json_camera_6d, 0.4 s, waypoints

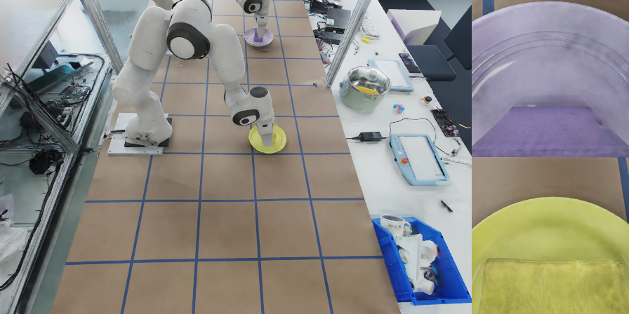R 153 -109 1213, 23 51 83, 3 85 -53, 52. L 152 -808 1655, -3 53 85, 2 85 -53, 50. Camera 1010, 3 -53 -85
{"right": {"position": [0.153, -0.109, 1.213], "rotation": [0.974, -0.144, -0.177, 0.028, 0.846, -0.532], "gripper": 0.052}, "left": {"position": [0.152, -0.808, 1.655], "rotation": [0.999, 0.001, 0.040, 0.020, 0.847, -0.532], "gripper": 0.050}}

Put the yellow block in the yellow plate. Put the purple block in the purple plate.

{"right": {"position": [0.154, -0.109, 1.211], "rotation": [0.973, -0.144, -0.179, 0.027, 0.846, -0.532], "gripper": 0.049}, "left": {"position": [0.152, -0.808, 1.655], "rotation": [0.999, 0.001, 0.040, 0.021, 0.846, -0.533], "gripper": 0.047}}
